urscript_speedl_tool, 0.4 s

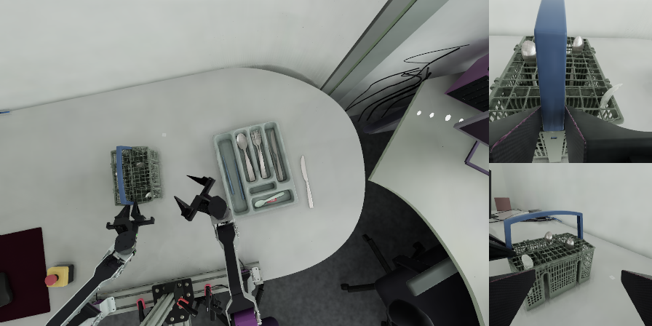R -217 898 5, -82 26 51, 51 -7 86, 86. L -422 958 -57, -11 50 86, 99 -1 13, 17. Camera 1094, 0 99 10, 100 0 0

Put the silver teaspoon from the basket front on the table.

speedl(in_tool([0.014, 0.017, 0.112, 0.49, -0.13, -0.12]), a=5) # right
rq_move(56) # right
speedl(in_tool([-0.004, -0.004, -0.001, 0.16, 0.02, -0.09]), a=5) # left
rq_move(255) # left
